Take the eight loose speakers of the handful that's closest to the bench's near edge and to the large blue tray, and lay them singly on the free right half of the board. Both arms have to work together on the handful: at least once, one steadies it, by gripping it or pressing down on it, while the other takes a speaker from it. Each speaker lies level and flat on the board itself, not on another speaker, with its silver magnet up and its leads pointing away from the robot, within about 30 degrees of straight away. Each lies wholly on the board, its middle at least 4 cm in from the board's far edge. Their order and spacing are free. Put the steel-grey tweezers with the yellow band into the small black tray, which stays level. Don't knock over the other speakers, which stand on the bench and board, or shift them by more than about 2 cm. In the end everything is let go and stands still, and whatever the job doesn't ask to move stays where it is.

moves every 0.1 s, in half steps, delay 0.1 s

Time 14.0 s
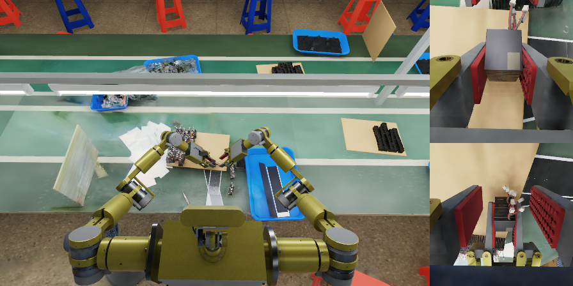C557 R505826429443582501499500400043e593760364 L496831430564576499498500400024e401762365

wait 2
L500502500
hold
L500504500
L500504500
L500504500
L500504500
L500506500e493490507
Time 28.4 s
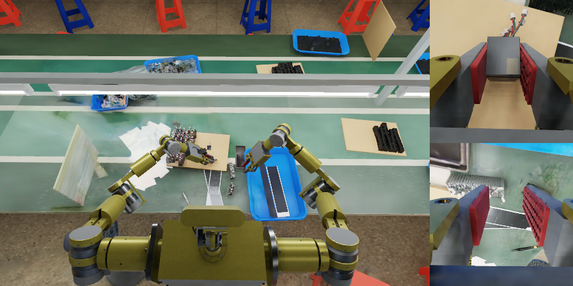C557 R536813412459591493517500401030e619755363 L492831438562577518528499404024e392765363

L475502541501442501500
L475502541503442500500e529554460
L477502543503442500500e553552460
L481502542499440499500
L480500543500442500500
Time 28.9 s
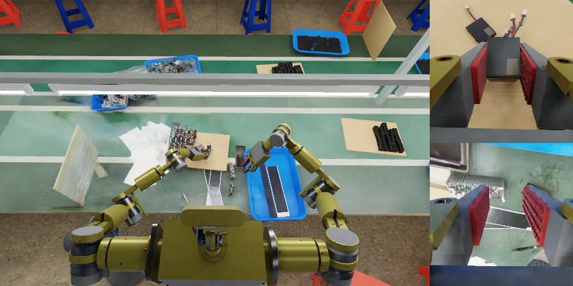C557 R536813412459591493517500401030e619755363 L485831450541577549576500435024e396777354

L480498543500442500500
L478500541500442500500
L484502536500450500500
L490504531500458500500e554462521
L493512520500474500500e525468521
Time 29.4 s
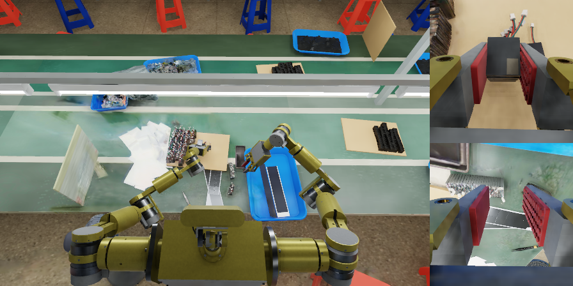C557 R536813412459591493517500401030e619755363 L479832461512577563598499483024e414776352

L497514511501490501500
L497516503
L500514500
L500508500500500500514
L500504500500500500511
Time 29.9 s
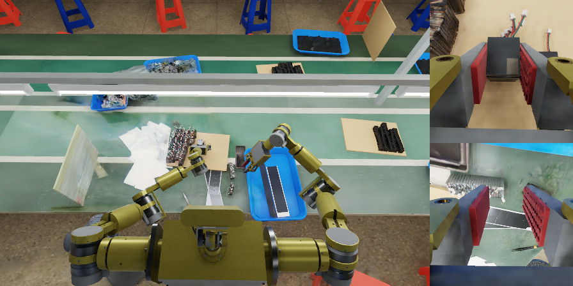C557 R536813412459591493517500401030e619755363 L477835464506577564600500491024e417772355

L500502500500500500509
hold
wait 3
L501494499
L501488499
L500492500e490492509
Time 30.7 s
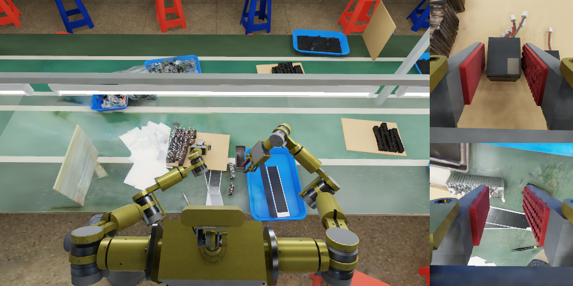C557 R536813412459591493517500401030e619755363 L477835463506577564600500492033e417772355

Le491494508
L497498503
hold
hold
L500500500500500500486
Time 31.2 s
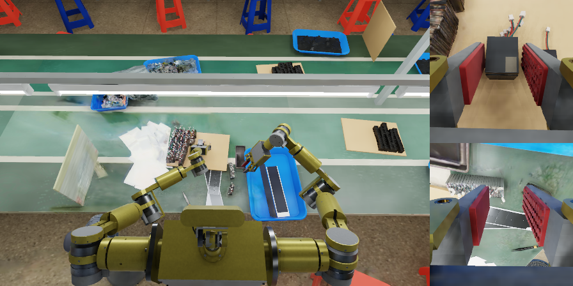C557 R536813412459591493517500401030e619755363 L477835463506577564600500491033e416772356

L500500500500500500486
L500500500500500500490
hold
hold
hold
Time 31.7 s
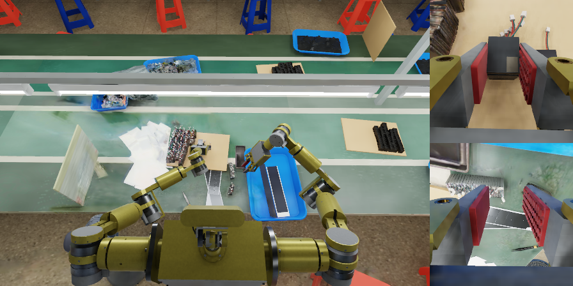C557 R536813412459591493517500401030e619755363 L477835463506577564600500491023e416772355

L500492497500500500507
L499484496
L497486479
L496490463
L497498449
L497498446
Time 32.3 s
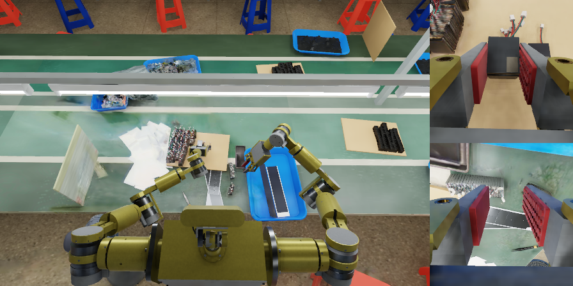C557 R536813412459591493517500401030e619755363 L477831458506577564600500491024e414775354

L497508452
L496516460
L498522477
L500522494
L501512499500500500514
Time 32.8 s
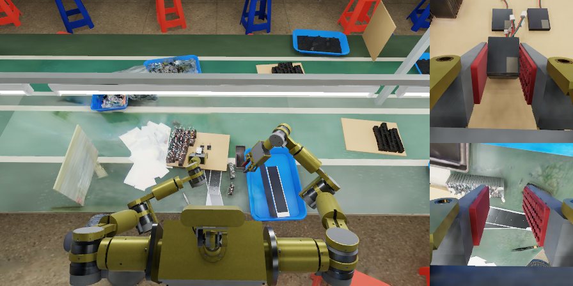C557 R536813412459591493517500401030e619755363 L476834449506577564600499491024e411781349

L499504499500500500511e506506492
L500500500500500500508e506506492
hold
hold
hold
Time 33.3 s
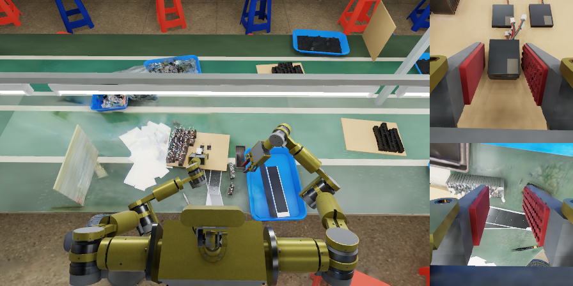C557 R536813412459591493517500401030e619755363 L476835449506577564600500491033e411782348

hold
L501496499
L500490500
L500494500
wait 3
L500500500500500500486
L500500500500500500486
L500500500500500500490
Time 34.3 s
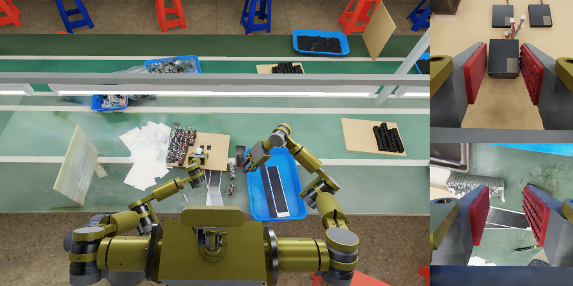C557 R536813412459591493517500401030e619755363 L476834448506577564600500491026e411782348

hold
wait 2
L501492499500500500507
L504484499
L527486500
L547490498
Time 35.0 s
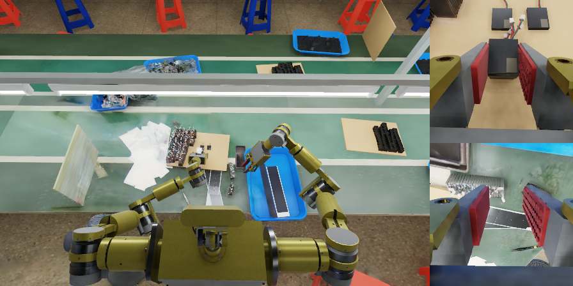C557 R536813412459591493517500401030e619755363 L478832448506577564600500492023e413781348

L550500495
L544512495
L523518498
L507518499
L500512500500500500514
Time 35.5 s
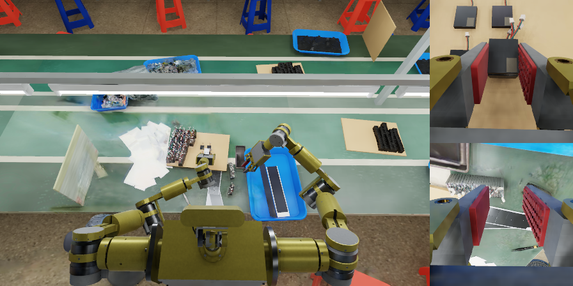C557 R536813412459591493517500401030e619755363 L487834447506577564600499491023e420779348

L500504500500500500511
L500500500500500500508
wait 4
L500494500
L500490500
L501494501
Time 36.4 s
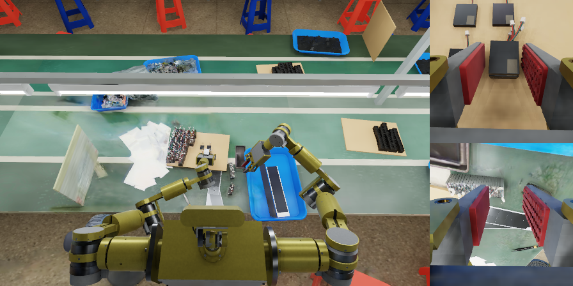C557 R536813412459591493517500401030e619755363 L487834447506577564600500491033e420779348

L500498500
hold
hold
hold
hold
L500502500
L500504500
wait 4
L499502501
L500504500
hold
hold
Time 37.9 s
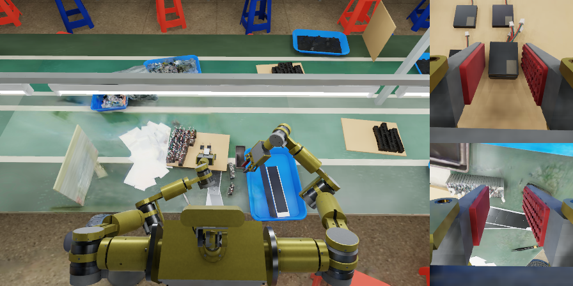C557 R536813412459591493517500401030e619755363 L487834448506577564600499491033e420779348

hold
hold
L500500500500500500486
L500500500500500500486
L500500500500500500491
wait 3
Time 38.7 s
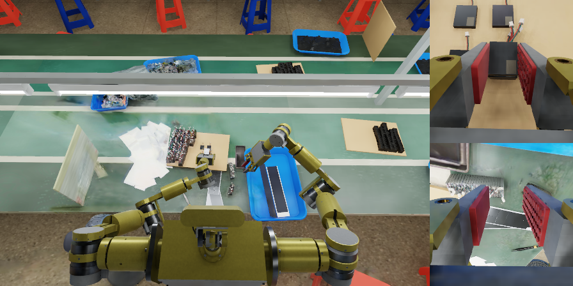C557 R536813412459591493517500401030e619755363 L487834447506577564600500491023e421778348

L503492500
L504484502
L526484498
L547488495
L550498495
L543508496
L523516498
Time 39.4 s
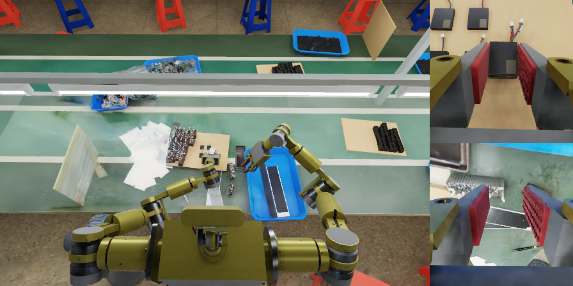C557 R536813412459591493517500401030e619755363 L495833446506577564600499492023e426775349

L507516502
L500510500500500500511
L500502500500500500511
L500500500500500500509
hold
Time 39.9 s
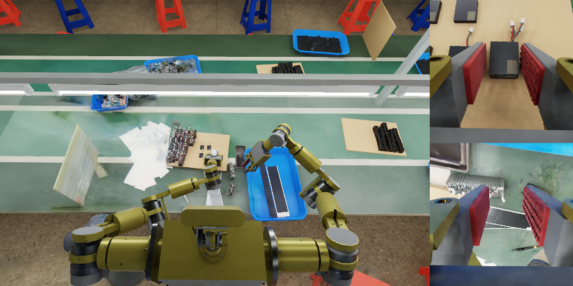C557 R536813412459591493517500401030e619755363 L497835446506577564600500491031e427773350

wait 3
L500496500
L499490501
L501492501
hold
hold
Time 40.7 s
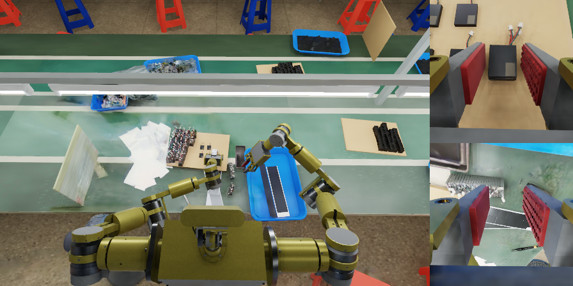C557 R536813412459591493517500401030e619755363 L497834447506577564600499491032e427773350

hold
L500500500500500500487
L500500500500500500487
L500500500500500500490
hold
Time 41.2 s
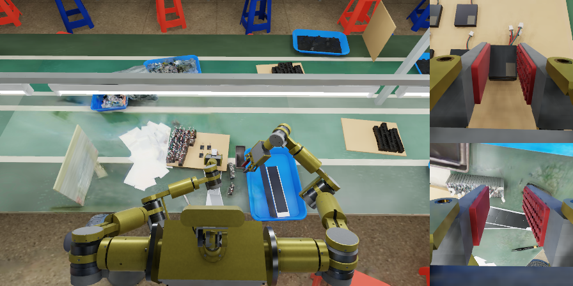C557 R536813412459591493517500401030e619755363 L497834447506577564600499491023e427773350

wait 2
L500492497500500500507
L499484493
L498486477
L496490463
L495498450
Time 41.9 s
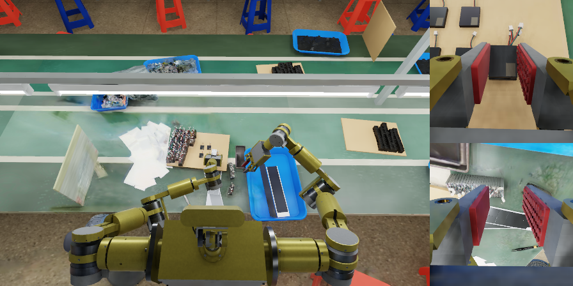C557 R536813412459591493517500401030e619755363 L497831443506577564600499492023e426774349

L495500445e498542459
L497510452e501540456
L499520457
L498522477
L500522494
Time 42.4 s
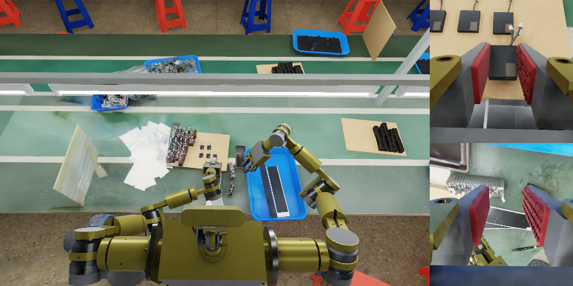C557 R536813412459591493517500401030e619755363 L496833432506577564600499491023e425782342

L500512500500500500514
L499502499500500500511e506506489
L500500500500500500509e506506489
hold
hold
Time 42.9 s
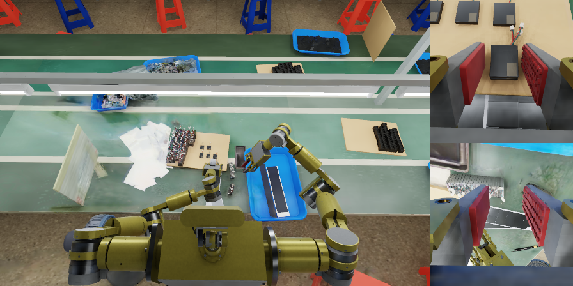C557 R536813412459591493517500401030e619755363 L496835432506577564600500491033e425784340

hold
hold
L500494500
L500490500
L500494500
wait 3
L500500500500500500487
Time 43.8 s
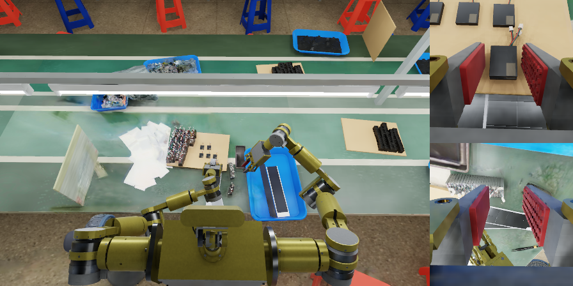C557 R536813412459591493517500401030e619755363 L496834431506577564600500491033e425784340

L500500500500500500487
L500500500500500500490
hold
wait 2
L497492500
L496484501
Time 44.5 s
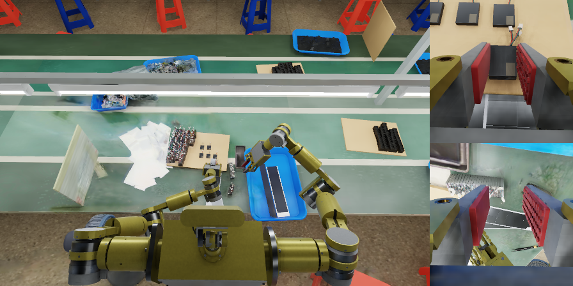C557 R536813412459591493517500401030e619755363 L496834431506577564600500491023e425784340

L476484503
L453490505
L450506505
L457516504
L474520502
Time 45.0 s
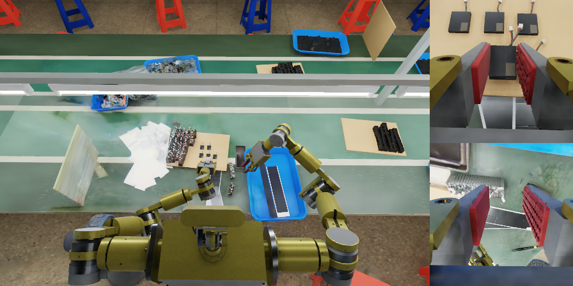C557 R536813412459591493517500401030e619755363 L486832433506577564600500491023e420786340

L492520500e501512483
L500512500500500500511e508508485
L500506497500500500511
L500500500500500500509
hold
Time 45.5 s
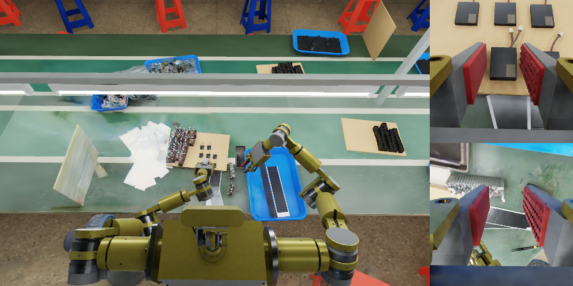C557 R536813412459591493517500401030e619755363 L485834433506576564600500491031e418788338

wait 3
L500496500
L500490500
L500492500
hold
hold
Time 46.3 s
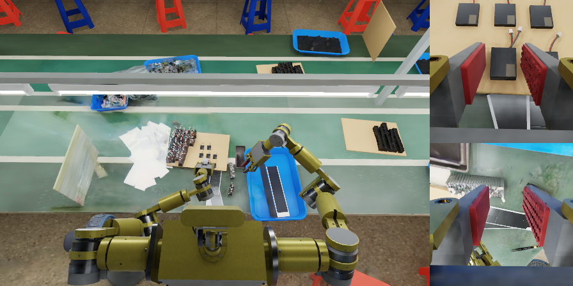C557 R536813412459591493517500401030e619755363 L485834432506577564600500491032e418788338

hold
L500500500500500500487
L500500500500500500487
L500500500500500500490
hold
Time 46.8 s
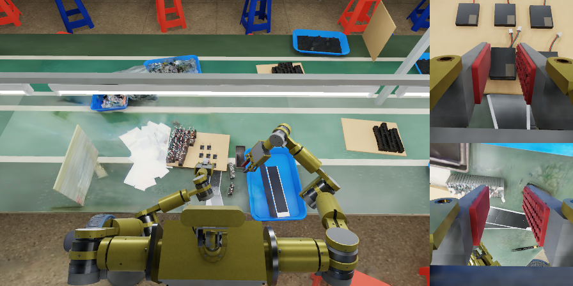C557 R536813412459591493517500401030e619755363 L485834432506577564600500491023e418788338

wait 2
L499492501500500500507
L496486501
L474486502
L455490504
L450506505
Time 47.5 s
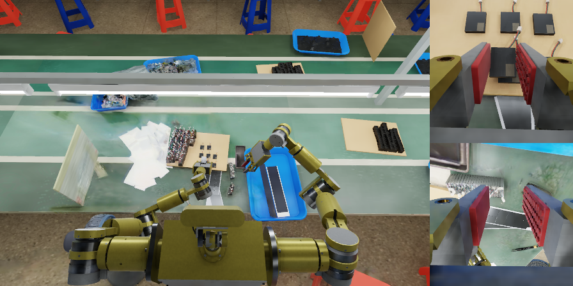C557 R536813412459591493517500401030e619755363 L482831433506576564600499491023e416788338

L456516502
L476522500
L493522501
L499512499500500500514
L499502499500500500511e506504492
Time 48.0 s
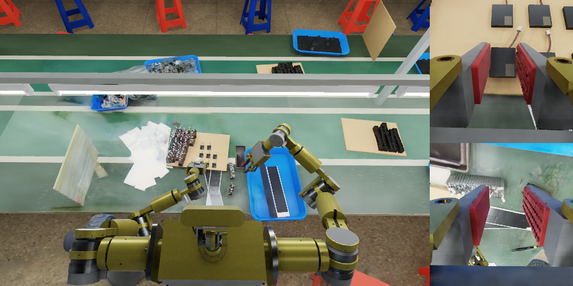C557 R536813412459591493517500401030e619755363 L475834433506577564600500491025e410791337

L500500500500500500509
hold
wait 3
L501496501
L500490503
L499492501
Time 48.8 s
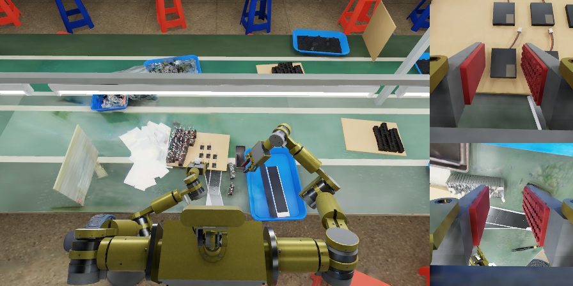C557 R536813412459591493517500401030e619755363 L475834433506577564600500491033e411791336

hold
hold
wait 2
L500486494
L499472490497498500500
L494458467492492497500
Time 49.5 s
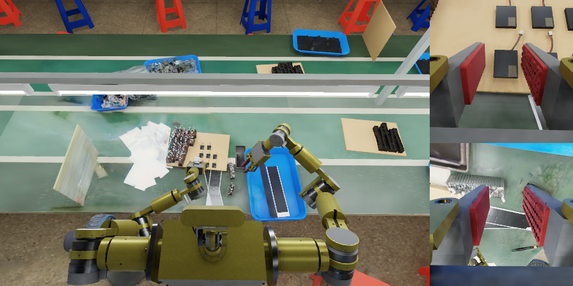C557 R536813412459591493517500401030e619755363 L474832433505577564600500492033e412791336

L490448447486486497500
L487462420476478495500
L485478397471472492500
L483492383466466490500e537490493
L480506377462464491500e529492496
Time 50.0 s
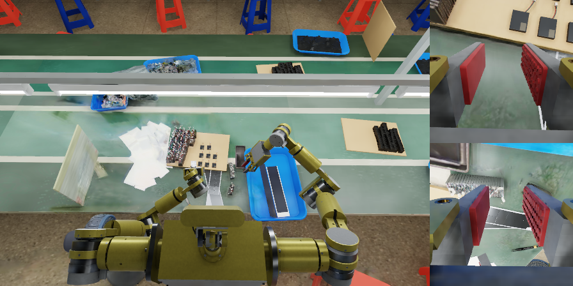C557 R536813412459591493517500401030e619755363 L470823412498588547599496512033e421789335

L477508380464466493496
L479508376462464491500
L483512386466470493500e497506494
L483514399473476495500
L489516429483486496500
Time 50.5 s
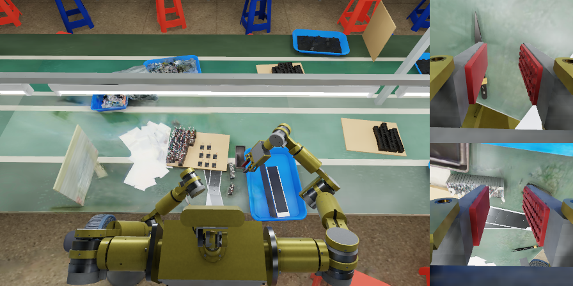C557 R536813412459591493517500401030e619755363 L464826381495599514590499544029e426789333

L498516450492494497500e482514489
L500510476e479506503
L496504496
L499500501
hold
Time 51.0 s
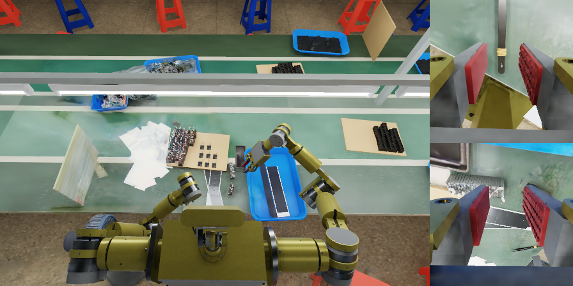C557 R536813412459591493517500401030e619755363 L463829372496600508588500548029e423791330

L500512497
L499524496
L497532494500500500495
L497536494500500500495e464510503
L497532497e466506510
L496522501
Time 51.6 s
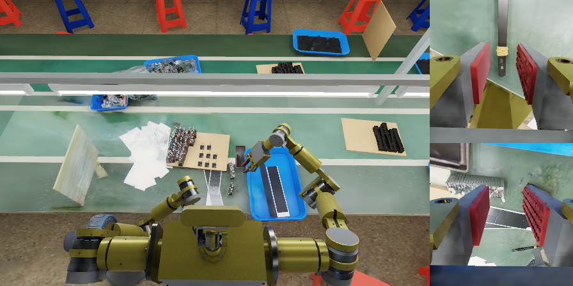C557 R536813412459591493517500401030e619755363 L462836371496600508588500548023e419794329

L497510500
hold
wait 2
L500502500
L500504500
L500504500
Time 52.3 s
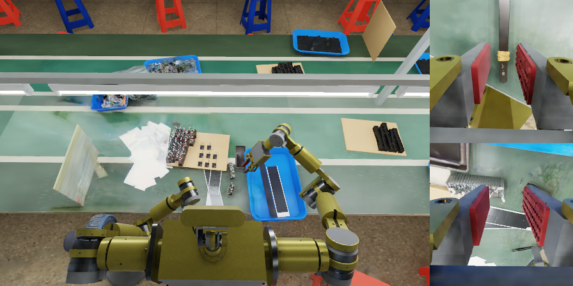C557 R536813412459591493517500401030e619755363 L462837371496600508588499548023e416794329

L500504500
L500504500
L500504500e488498511
L500504500e487498512
L499504501
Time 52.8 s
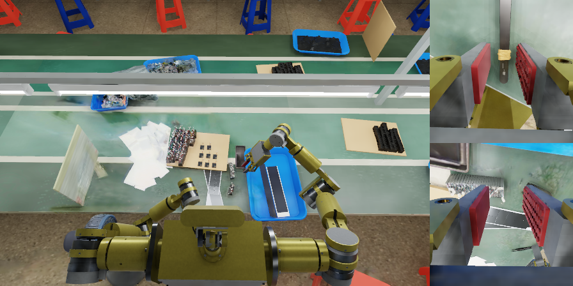C557 R536813412459591493517500401030e619755363 L462839371496600508588500548023e415794329

L500504500
L500504500
L500504500
L500504500
L500504500
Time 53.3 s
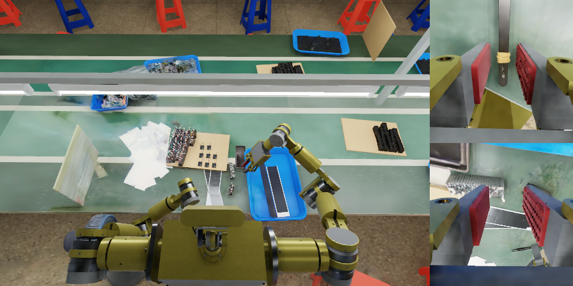C557 R536813412459591493517500401030e619755363 L462839371496600508588499548023e414794330

L500500500
hold
hold
L499498499
L499496499
hold
L500500500500500500490
L500500500500500500490
L500498500500500500493
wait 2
